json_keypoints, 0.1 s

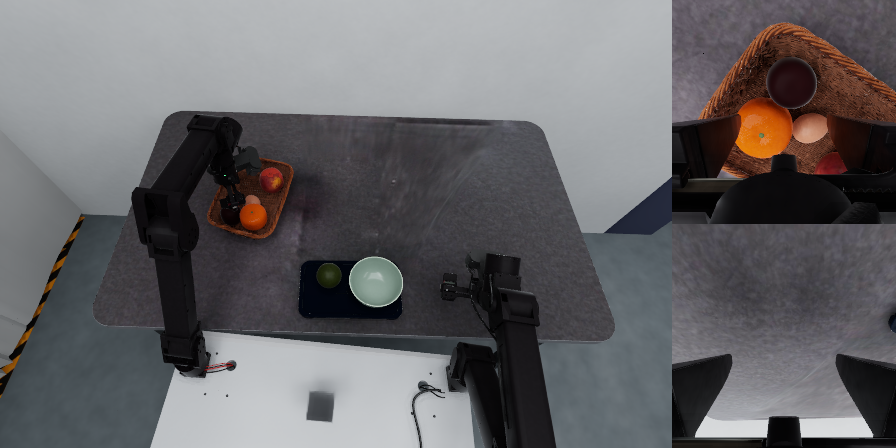R 185 -331 118, 51 -6 -86, 10 99 0, 88. L 409 286 128, -1 6 -100, 91 40 1, 76. Camera -170 -16 946, 53 2 -85, 5 -100 1
{"right": {"points": [124.3, -324.2, 221.0, 179.8, -384.4, 118.1, 190.9, -277.5, 117.7]}, "left": {"points": [410.0, 278.5, 247.8, 452.7, 305.3, 128.7, 364.5, 266.4, 127.4]}}

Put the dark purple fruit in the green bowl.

{"right": {"points": [124.3, -324.3, 221.0, 179.8, -384.5, 118.0, 190.9, -277.3, 117.7]}, "left": {"points": [417.1, 289.3, 242.1, 455.1, 313.8, 120.8, 365.8, 276.0, 124.0]}}
